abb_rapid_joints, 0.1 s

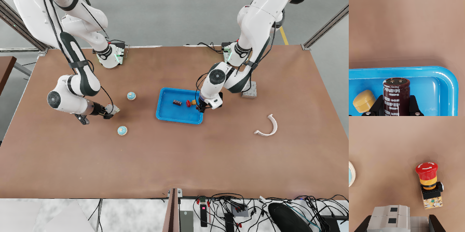R joints 15 16 -9 -125 16 129 39, 498 -426 107, -20 16 -97, -68 -73 2, 68. L joints -24 20 -13 -123 4 143 -118, 464 189 103, -1 -3 -100, 98 -17 0, 32. Camera 816 24 948, -33 -1 -94, 0 100 -1
T_ROB_R: MoveAbsJ [15.2,16.1,-8.6,-124.9,16.3,128.8,38.8], vmax, fine, tool0;
T_ROB_R: g_MoveTo 68.0;
T_ROB_L: MoveAbsJ [-23.9,20.1,-12.8,-122.8,3.6,143.0,-117.7], vmax, fine, tool0;
T_ROB_L: g_MoveTo 32.3;

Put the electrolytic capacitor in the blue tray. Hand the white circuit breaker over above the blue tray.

T_ROB_R: MoveAbsJ [21.3,6.9,-6.7,-138.2,25.8,141.3,67.2], vmax, fine, tool0;
T_ROB_R: g_MoveTo 27.9;
T_ROB_L: MoveAbsJ [-30.2,31.1,-10.5,-111.6,8.8,141.8,-125.5], vmax, fine, tool0;
T_ROB_L: g_MoveTo 0.0;
